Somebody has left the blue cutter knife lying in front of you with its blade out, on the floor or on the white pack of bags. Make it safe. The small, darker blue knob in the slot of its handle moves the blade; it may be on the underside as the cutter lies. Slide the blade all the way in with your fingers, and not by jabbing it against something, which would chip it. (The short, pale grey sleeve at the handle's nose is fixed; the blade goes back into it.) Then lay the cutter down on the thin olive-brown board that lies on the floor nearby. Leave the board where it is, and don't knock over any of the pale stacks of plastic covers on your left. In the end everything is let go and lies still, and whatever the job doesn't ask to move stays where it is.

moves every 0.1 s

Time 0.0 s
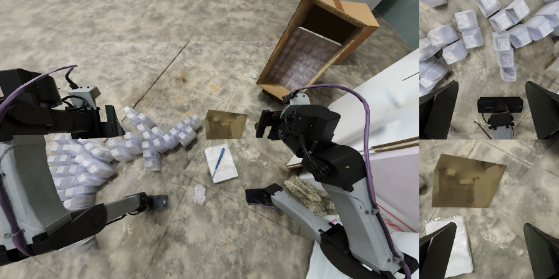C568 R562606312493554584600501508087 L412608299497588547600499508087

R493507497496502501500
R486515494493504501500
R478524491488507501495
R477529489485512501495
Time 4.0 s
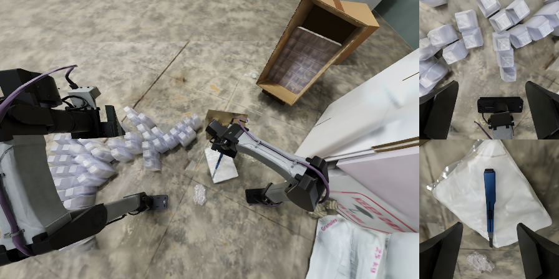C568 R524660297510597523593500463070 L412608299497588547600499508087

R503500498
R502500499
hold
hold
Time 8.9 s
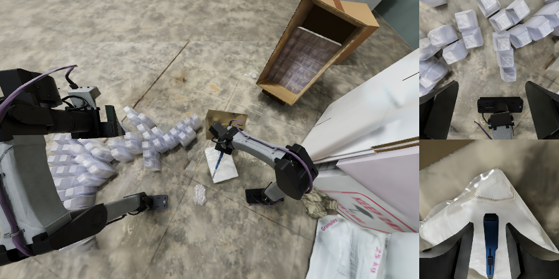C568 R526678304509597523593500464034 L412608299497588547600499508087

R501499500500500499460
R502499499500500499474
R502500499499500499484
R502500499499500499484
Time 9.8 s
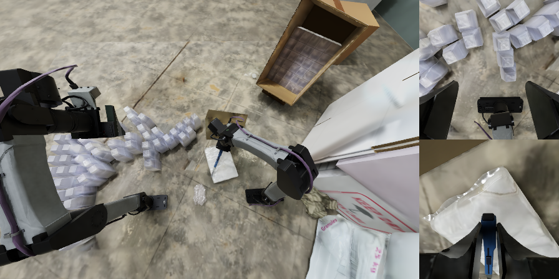C568 R524671307508597524593501465018 L412608299497588547600499508087

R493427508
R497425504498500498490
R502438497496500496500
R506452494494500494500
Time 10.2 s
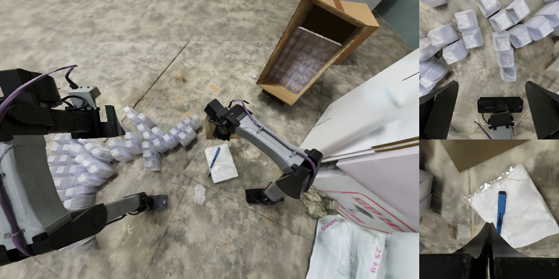C568 R518646313503596529593508465000 L412608299497588547600499508087

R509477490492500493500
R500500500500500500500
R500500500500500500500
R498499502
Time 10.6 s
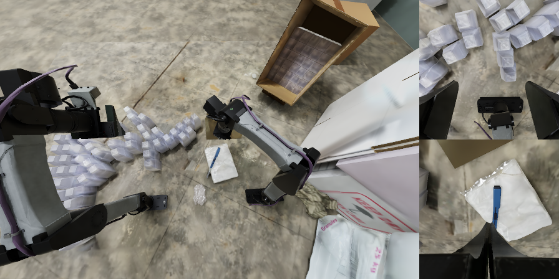C568 R519644312506596526593504465000 L412608299497588547600499508087

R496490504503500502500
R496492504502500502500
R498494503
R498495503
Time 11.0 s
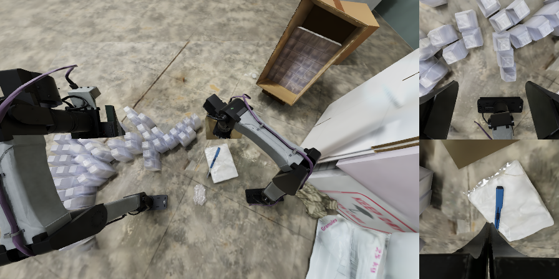C568 R519643312505596527593505465000 L412608299497588547600499508087

R498496502
R498497501
R499498501
hold
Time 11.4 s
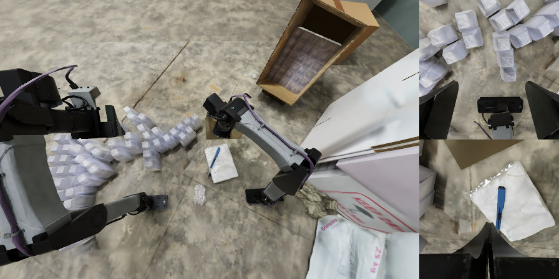C568 R518642313504596528593506465000 L412608299497588547600499508087

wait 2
R500514496500501500518
R499529493500501500518
R499531493500501500515
R497531494502502502523
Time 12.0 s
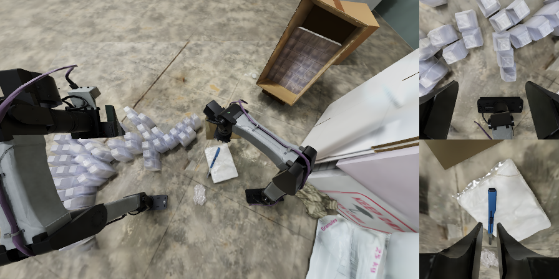C568 R521651310509597523593499464022 L412608299497588547600499508087

R492528497505503504523
R491530495505503504514
R491529496505503504513
R490525501506503505512
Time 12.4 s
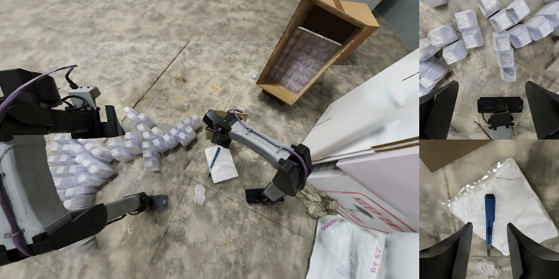C568 R521662307510597521593498464048 L412608299497588547600499508087

R491522503506503505508
R492520503506503505500
R492517502505502504500
R493515501505502503500
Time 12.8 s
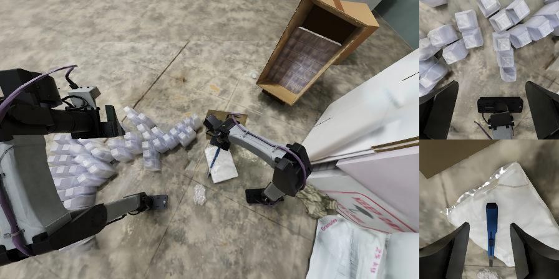C568 R520669307508597523593501462052 L412608299497588547600499508087

R493512501504502503500
R495513501504502502500
R496513500503502501500
R497514500503502501500
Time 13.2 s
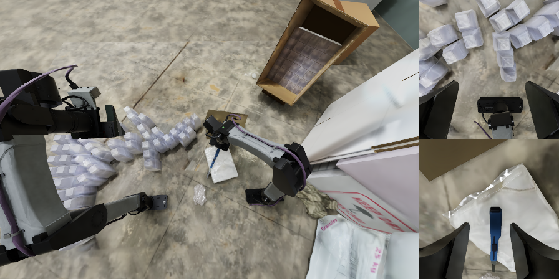C568 R519671308507597525592503462052 L412608299497588547600499508087

R497515500
R499515499
R499512499
R499510499
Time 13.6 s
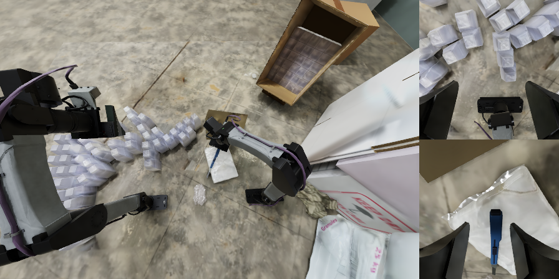C568 R519672308506597525592504462052 L412608299497588547600499508087

R499509499
R500509498
R500509498
R500508498
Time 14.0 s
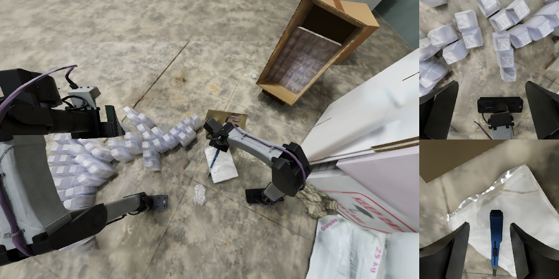C568 R519674307506597525592504461052 L412608299497588547600499508087

R500505500
R501502502
R501500502
hold
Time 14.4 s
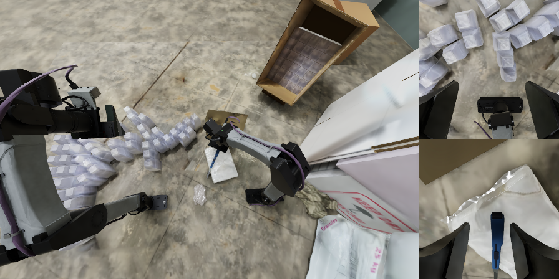C568 R519675307507596526592504461052 L412608299497588547600499508087

hold
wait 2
R502502497498499499500
R502503494498499498500
R502504494
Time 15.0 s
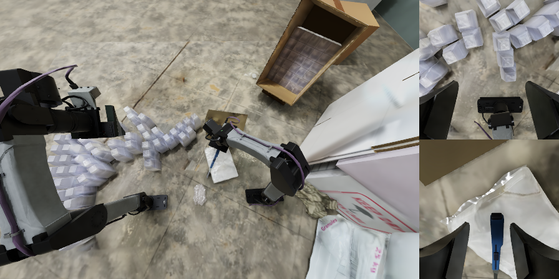C568 R519675307507596526592504461052 L412608299497588547600499508087

R502504493497498498500
R503505492497499498500
R503504493497499498500
R503503493497499498500
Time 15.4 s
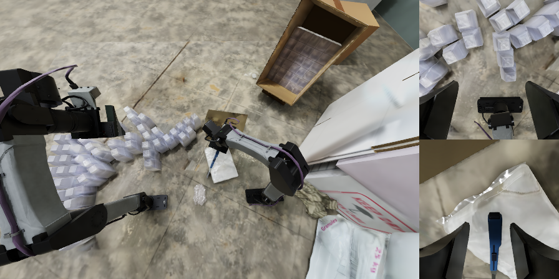C568 R519676306508596526592503461052 L412608299497588547600499508087

R502502495
R502501495
R502501496
R502500496
R502500496
R502500496
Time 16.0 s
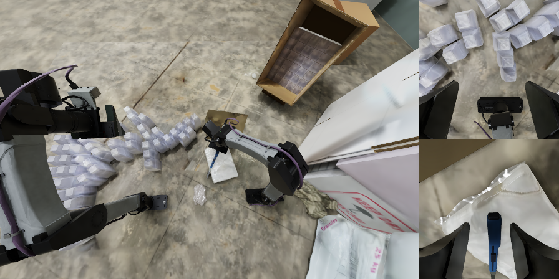C568 R519677306509596525592501462052 L412608299497588547600499508087

R502499497
R501499497
hold
hold
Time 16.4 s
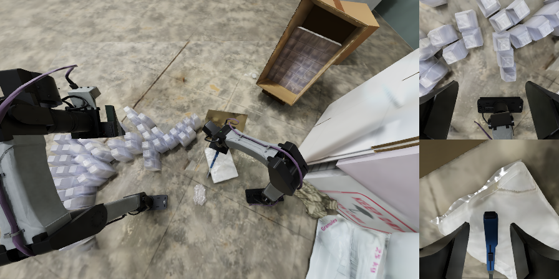C568 R520677305510597524592500462052 L412608299497588547600499508087

hold
R498499500
R498499500
R498499500
R498499500
R498499500
R498499500
R498499501
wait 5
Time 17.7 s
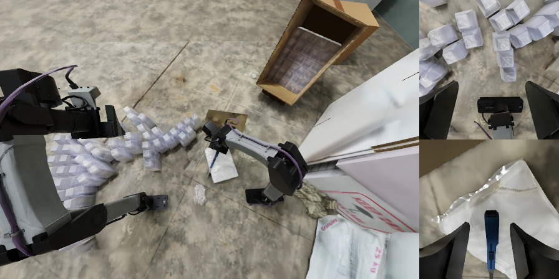C568 R519677305509597523592500462052 L412608299497588547600499508087

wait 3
R501503499
R502505499499500499500
R502508498
R503510498498500498500
R503511498498500498500
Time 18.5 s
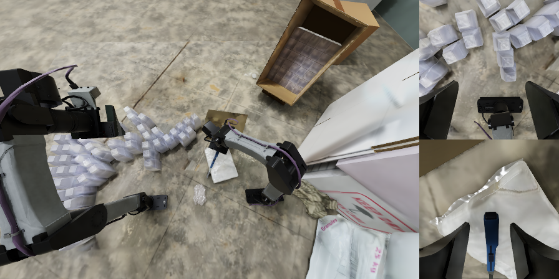C568 R520678305510597522592499462052 L412608299497588547600499508087

R503511498498500498500
R503511498498500498500
R503512497498500497500
R504514497497500497500
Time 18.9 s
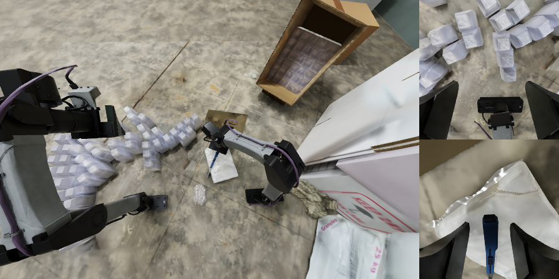C568 R520679305511597521592498462052 L412608299497588547600499508087

R500500500500500500500
hold
hold
hold
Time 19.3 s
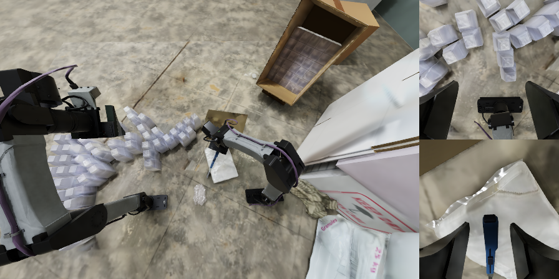C568 R520679305512597521592497462052 L412608299497588547600499508087

R500500500500500500487
R500499500500500500487
R500499500500500500460
R501500500500500500460
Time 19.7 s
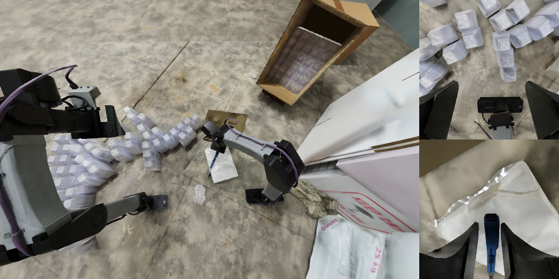C568 R519678305512597521592497462028 L412608299497588547600499508087

R501500499500500500472
R502501499500500500483
R502501499500500500484
R502501498500500500484
R502501499
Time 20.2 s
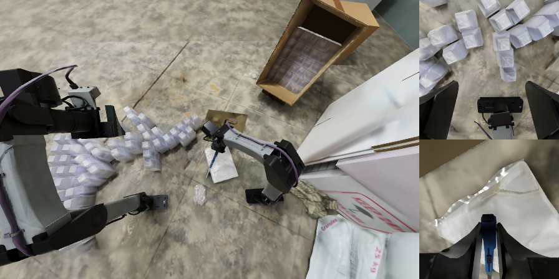C568 R519678305511597521592498462018 L412608299497588547600499508087

R501501499
hold
hold
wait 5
R501486499499499501490 L513501498500499497500
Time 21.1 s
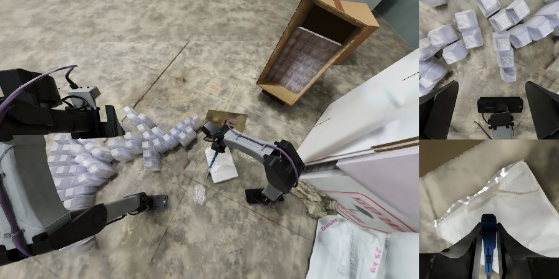C568 R519679305511597522592498462018 L412608299497588547600499508087

R501473499499497502490 L526503495500498495500
R500465500499493505490 L538504492499496492495
R497457502500490508490 L544502490500494490495
R494454507500488511490 L544498489501491490500
